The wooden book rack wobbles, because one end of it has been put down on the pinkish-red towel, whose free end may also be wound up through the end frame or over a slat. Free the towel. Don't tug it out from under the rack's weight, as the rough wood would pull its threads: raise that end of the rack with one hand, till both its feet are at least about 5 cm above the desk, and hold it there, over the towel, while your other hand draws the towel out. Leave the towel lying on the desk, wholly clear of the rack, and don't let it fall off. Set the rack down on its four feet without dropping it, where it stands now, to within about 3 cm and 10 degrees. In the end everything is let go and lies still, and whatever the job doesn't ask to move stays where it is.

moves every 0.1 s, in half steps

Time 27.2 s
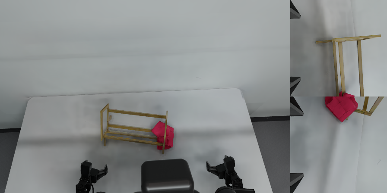C563 R597806305479560577596498527107e588743184 L429803303519558579597500476107e441744181

R492502502 L521492512505510503500
R483504503503498502500 L541486521510518507500
R472506505505498503495e527488499 L557482530513526506494e440488510
R471512504504498501495e539484500 L563480532514528507494e427488518
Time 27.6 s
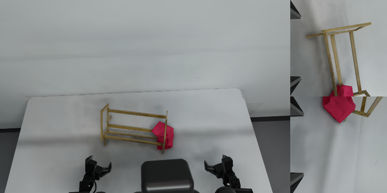C563 R593806306479558579596498527104e590742184 L438799308527553581593507464104e436743183

R475512497 L545488519509522508495
R471512500502498504495 L547488520508520506495
R465510505505498503500e525494505 L554482530514524507500
R472510502e536490508 L545484524511520505500
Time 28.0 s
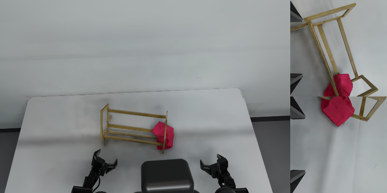C563 R588808307477555580596499528099e594741184 L447796313537548580586515451098e428744187

R468512500503494502495 L545486524510520507495e466508528
R462514503505496503500 L554482530513526509500e462512537
R471510504 L546484525511522505500
R469508506505498503500e518502510 L545484526511520505495
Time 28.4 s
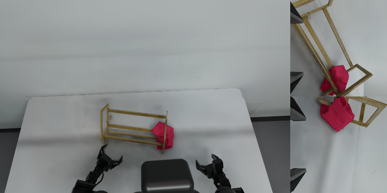C563 R581810307475552581595499530095e595741186 L457793318546544577577523441094e422746193

R464510507508498503500e523504513 L553484532513524509500
R467512502 L545486526511520505500
R466512503503496502493 L546486529511520505495
R463510508506496502493 L555486533513526509500
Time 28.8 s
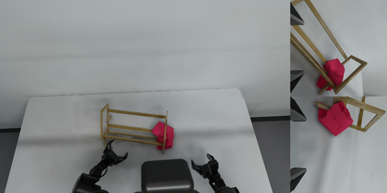C563 R575812308472549583595499532091e598742188 L467791323556541572566531432089e419750200

R469510506506498502494 L546484529513520506500
R469508506505498503494e510508514 L544486531513520506495
R464510507505498503500e513510516 L555488536513524509500
R469508506 L545488533512520508500
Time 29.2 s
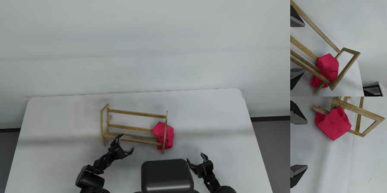C563 R568813309470545584594500533084e598745190 L476789329564538567553541426084e416754211

R469510506504498501500 L545488533513520506495
R465510508506498502500 L554490538514526507500
R468510504505498503500 L545490533511520505500
R469508506505498503492e506512516 L544488538513520506495
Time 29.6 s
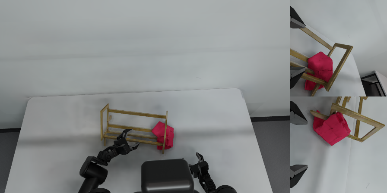C563 R562815310469542585594500535082e596747192 L486787335572536559540549422079e416757223

R464510507506498502492e506514519 L555492540513524509500
R468510504506496502495 L545490536512520508500
R468510504505496503495 L546488539513520506495
R465512508505498503500 L554492542513524506500
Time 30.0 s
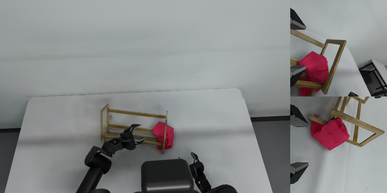C563 R556817311466538586593500537074e596750195 L496786342579536550524557421074e418760236

R468508507 L546492539511520505500
R472508505504498501500e505512518 L546490542513518506495
R472508505506498502500e508512520 L555492543514522507495
R475508505 L549490539513520506500
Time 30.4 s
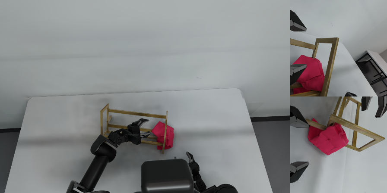C563 R550819312465535587593500537073e595753198 L506786349584536541510564424069e422762250

R479506505503498502494 L541490536511518505495
R483504503503498502494 L539494532511516505500
R486504503 L536494529509514504500
R489502502e511504512 L527494524507512505500
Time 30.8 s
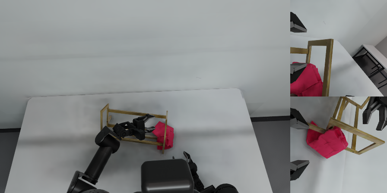C563 R547819313464533587592501538067e594754199 L513785354587536534500569428065e426761261

R492502502e515504513 L519496518505510503500
R492502502 L517496514503508502500
R493502503503498499500 L515498513503506502500
R496502502 L515496510503506502500
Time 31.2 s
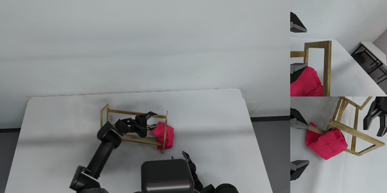C563 R546820313463532587592500539067e595755201 L516784357588537530495571429065e429760266

R497502501 L512498508
R494500501 L510498507503504502500
R494502501 L510500507503504502500
R494502501 L510500510502504501500
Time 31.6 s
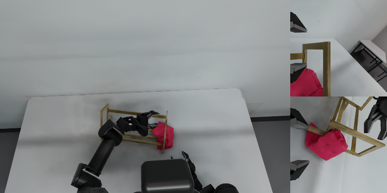C563 R545820313463532587592500539067e595755201 L518784358588537529492572431065e430759269

Re510502510 L508500506
Re512500508 L503498502
hold
hold
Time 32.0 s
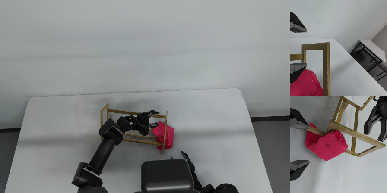C563 R545820313463532587592500539067e596755202 L519784359588537528492572431065e432759271

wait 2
L522508508502502501492
L540516516502502501492
L534508511501502498494
L529506510501500498492
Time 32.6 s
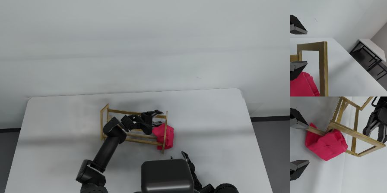C563 R545820313463532587592500539067e596755202 L524786361589537527491572432057e436758274

L528510512500500500494
L534510511
L525508513
L520506509502500501495e502490518
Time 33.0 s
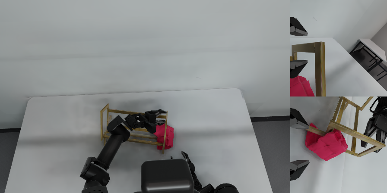C563 R545820313463532587592500539067e596755202 L530788363589537527491572432052e440758277

L515506506502500501495e497488515
L509506504
L508506506
L511504505
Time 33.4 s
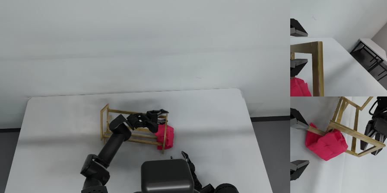C563 R545820313463532587592500539067e596755202 L532789364589538527490573432048e440756279

L512504504
L512504504
L508502503e494490513
L503500502501500498460e490490510
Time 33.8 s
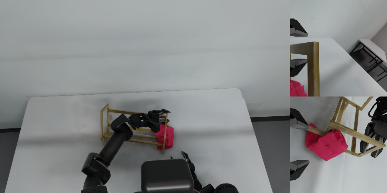C563 R545820313463532587592500539067e596755202 L534789364589537527491573432042e441756280

L496502502502500501460
L497502501500500500464
L500500500500500500481
L499500502500500500481
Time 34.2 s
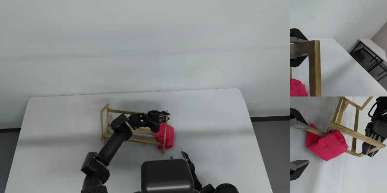C563 R545820313463532587592500539067e596755202 L534790364589537527490573432020e440755281

L499500502500500500481
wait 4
L500492500
L500484500
L488466504498500492490
L475454507496500485490
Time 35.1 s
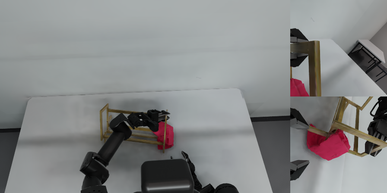C563 R545820313463532587592500539067e596755202 L532786365590535526493572431020e439755281

L463446511496498481490
L460444509496500481490
L464450507497500483490e474490499
L468454507497498486490
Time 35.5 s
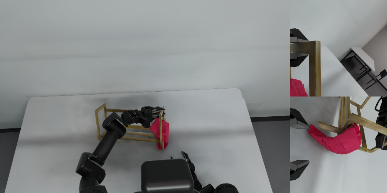C563 R545820313463532587592500539067e596755202 L526776366594524526501571429020e435754281

L481474504500500493490
L494490501
hold
hold
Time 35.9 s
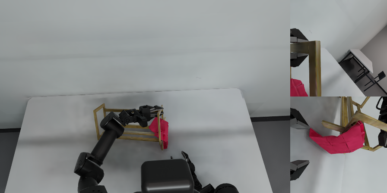C563 R545820313463532587592500539067e595756202 L524773367594522526503571429020e434753281

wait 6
R483510517505510503500
R466518535508518503500
R449522545509522504493
R449522552511526505493
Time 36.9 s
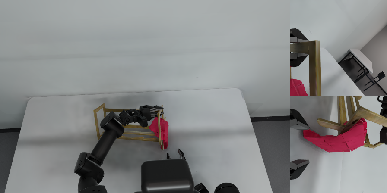C563 R539824320475526593597499526063e586761207 L524773367594521526503571429020e434753281

R463516535507516505495e474530552
R467514538505512503500e491526559
R472514541506510499500
R468508532504508501500
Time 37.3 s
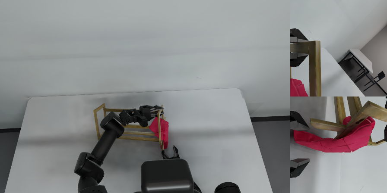C563 R533827327484522596599500516060e580766217 L524773367594521526503571429020e434753281

R482506529
R491508530e513510548
R493504531e522510552
R490500522
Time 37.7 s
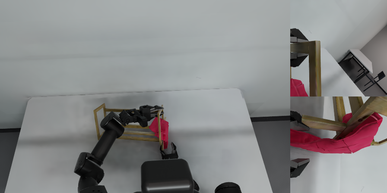C563 R531828332486522596599500515060e580768225 L524773367594521526503571429020e434753281

R491500516
R497502515
R494502515e513504531
R495502514e516502533
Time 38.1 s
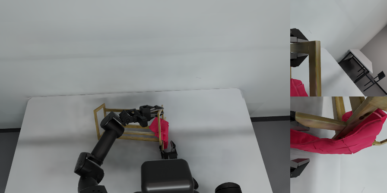C563 R531829335486522597599501514060e580769228 L524773367594521526503571429020e434753281

R494500513
R496500512
R498502510
R495500507501500503460e505502518
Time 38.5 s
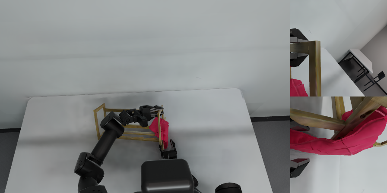C563 R530829337485522596599500515055e581769232 L524773367594521526503571429020e434753281

R498500503501500503460e507500515
R497500501501498498460
R497500501500500500470
R498500499500500500481
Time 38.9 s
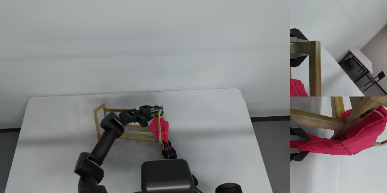C563 R530829338485521597599501515013e582769233 L524773367594521526503571429020e434753281

R500500500500500500487
R498500499500500500487
R498500499500500500487
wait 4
R527500497498506499490
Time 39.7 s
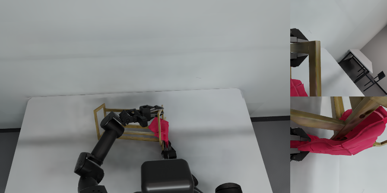C563 R531829337486522597599501514013e583769233 L524773367594521526503571429020e434753281

R552498495498514499490
R569494492496516499490
R569492492496516499490
R572484491496514499490
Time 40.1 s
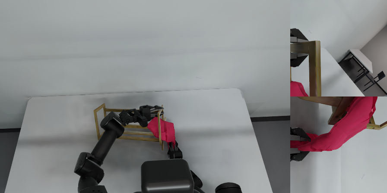C563 R543828336496524597600500504013e588768229 L524773367594521526503571429020e434753281

R570476490496514499490
R552480492498510499490
R549478493497508501490e540484484
R559472492494510501490e548478480
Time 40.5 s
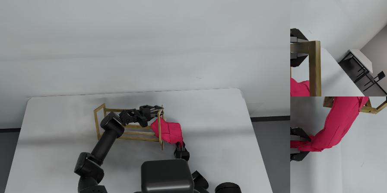C563 R555824335504527596600500496013e595765224 L524773367594521526503571429020e434753281

R547472496496508499490
R549478493497508501490
R562476492497508501490
R553482493497506498490
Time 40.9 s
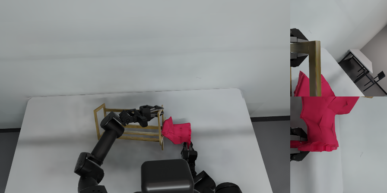C563 R565819333510530595599500490013e602761221 L524773367594521526503571429020e434753281

R552488495497504501490
R562494492496506502490
R561496493498506499490
R556502493498504499490
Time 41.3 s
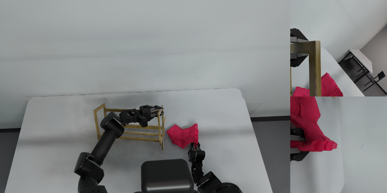C563 R576818332513532594599500486013e608757219 L524773367594521526503571429020e434753281

R565508491
R576512489497502498490e517482483
R574520488e511486484
R574526488496504499490
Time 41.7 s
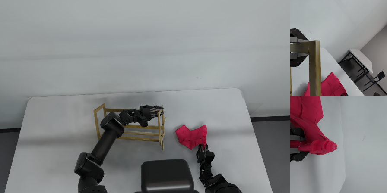C563 R590821330514533593599500485013e611754216 L524773367594521526503571429020e434753281

R571528488
R567524491497500501490
R560522490
R553518493
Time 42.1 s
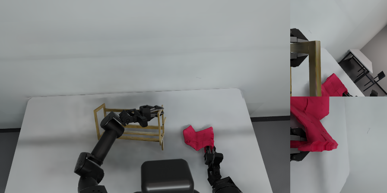C563 R602826328514535593599501485013e614752216 L524773367594521526503571429020e434753281

R542514495
R531510497
R526506498498500499490
R522506500
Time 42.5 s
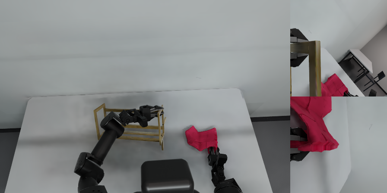C563 R607828327514536592599500485013e614752217 L524773367594521526503571429020e434753281

R522504500e497502498
R517504500
R516504499
R514506497
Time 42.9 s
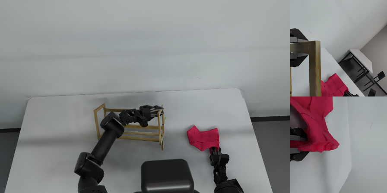C563 R610829327514536592599500486013e614752216 L524773367594521526503571429020e434753281

R514504497
R513504499
R509502501
R505500503
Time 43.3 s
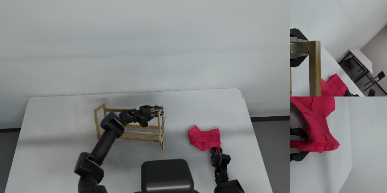C563 R612830326514536592599500485013e614752217 L524773367594521526503571429020e434753281

hold
hold
hold
R502498501500502500532 L511518498500500507490
R502500501500502500532 L525538495501500513490
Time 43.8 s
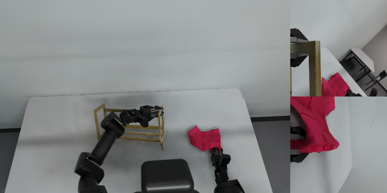C563 R612830327514536592599500485027e614752217 L525775367593524526501571429020e434753281

R499498502499500502526 L535548492501500516490
R499498502499500502509 L535552492501500516490
R495494475 L532550493503500514490
R491494445 L529548493503502514490
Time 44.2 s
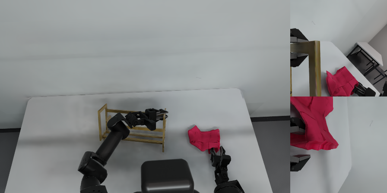C563 R612829324514536592599500484044e614751215 L531786365590534527494572431020e438754281

R490494427 L522538496500502510490
R491490426 L516526499500500507490
R494494449 L508514498
R496486461 L507512497501500503490
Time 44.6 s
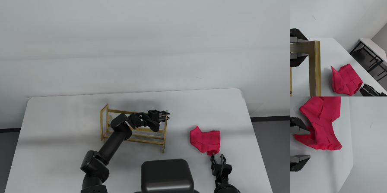C563 R610827312514536592599500484044e615746208 L534790365589538527490572431020e440754282

R495474465 L507514497502500504490e494492508
R493476464 L507514497e496492509
R494482469 L504510498499502504490
R498488479e499486480 L503508499
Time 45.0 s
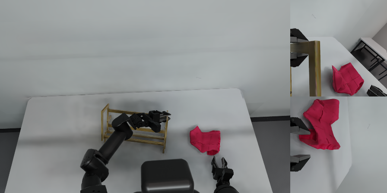C563 R609823306514536592599500485044e617742204 L535792365588539527489572432020e440753283

R499488484e498488482 L501508498
R499488484 L499506497
R497490486 L498506499
R498490489 L498506499
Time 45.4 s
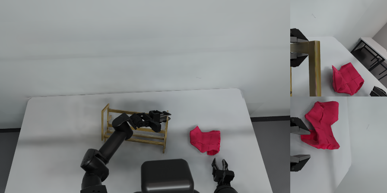C563 R609821304514536592599500485044e617740201 L535792365588539527489572431020e440753284

R498490492 L498506499
R498490492 L499506497e491492506
R498492492 L499506497e488492506
R500492493 L498504499
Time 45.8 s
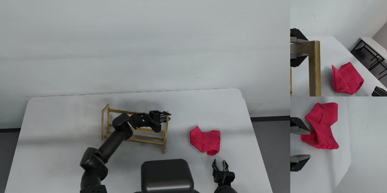C563 R608819302514536592599500485044e618738200 L536792365588539527489572431020e439752285

R499496497 L497504501
L497504501
L498504499
L498504499
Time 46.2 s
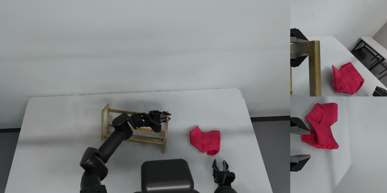C563 R608819302514536592599500485044e618738200 L535792365588540527488572432020e439752285

L498504499
L498504499
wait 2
L498504499500500500540
L498504499500500500540
L500500500500498500533
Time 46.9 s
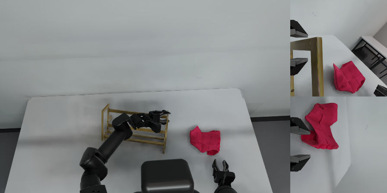C563 R608819302514536592599500485044e618738200 L535793365587541527488572431050e439752285

L503492502501498498514
L503494499
hold
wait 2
L481490496
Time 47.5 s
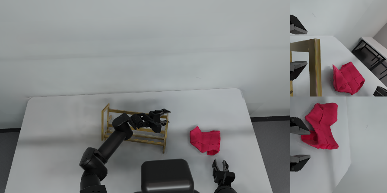C563 R608819302514536592599500485044e618738200 L535792364588540527489572432058e437752284

L461480490
L445474484
L442472479
L442464475
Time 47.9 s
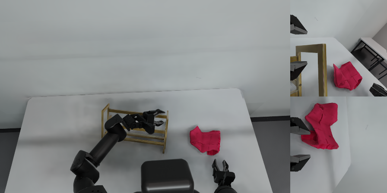C563 R608819302514536592599500485044e618738200 L525786361588539527489572432058e428751279

L446460470
L453450465
L457448460
L467456467
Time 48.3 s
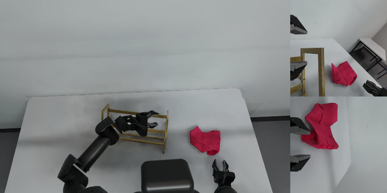C563 R608819302514536592599500485044e618738200 L516776355588539528489572432058e417749273

L474468475
L486484485
L495496494
hold
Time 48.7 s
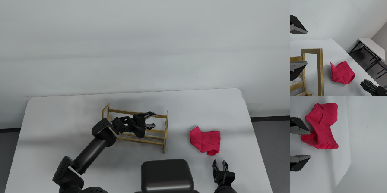C563 R608819302514536592599500485044e618738200 L513773352588539528489572432058e413748270

hold
hold
hold
hold
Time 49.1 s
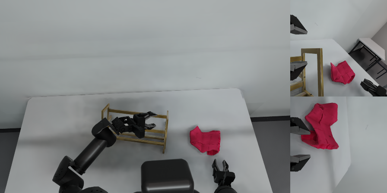C563 R608819302514536592599500485044e618738200 L513773352588540528489572432058e413748270

hold
hold
hold
hold
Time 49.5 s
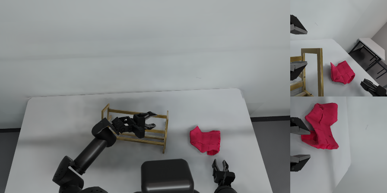C563 R608819302514536592599500485044e618738200 L513773352588540528489572432058e413748270

hold
hold
hold
hold
